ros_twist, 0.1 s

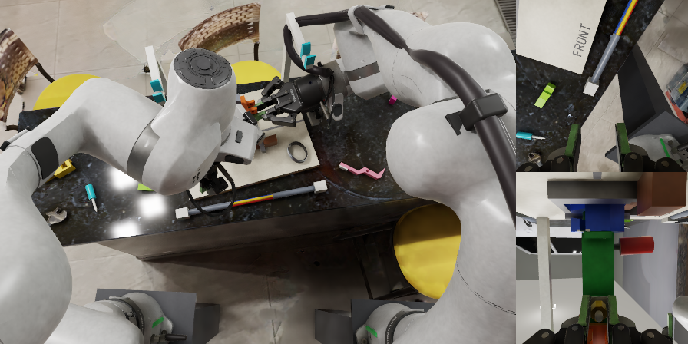R 493 37 130, -31 92 -25, -95 -32 1, 14. L 293 139 222, -9 17 -98, -77 -63 -4, 31. Camera 75 5 917, 32 2 -95, 4 -100 -1

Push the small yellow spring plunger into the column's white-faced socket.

right_twist: {linear: {x: 0.002, y: -0.006, z: 0.000}, angular: {x: 0.00, y: 0.00, z: 0.00}}
right_gripper: {position: 0.003}
left_twist: {linear: {x: 0.009, y: -0.022, z: -0.007}, angular: {x: -0.08, y: 0.06, z: -0.11}}
left_gripper: {position: 0.031}
